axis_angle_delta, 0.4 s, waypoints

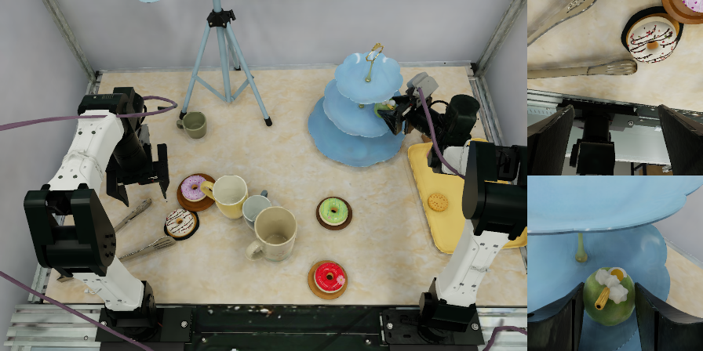R 501 -257 138, 76 64 -10, 65 -75 15, 44. L 249 308 145, -5 0 -100, 22 -98 -1, 79. Camera -172 9 979, 49 4 -87, 1 -100 -4

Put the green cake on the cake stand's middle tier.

right position: 0.6 -0.5 0.2; rotation: -0.03 -0.31 -0.95 2.0; gripper: 5.5
left rotation: 0.03 -0.84 0.54 0.1; gripper: 8.0
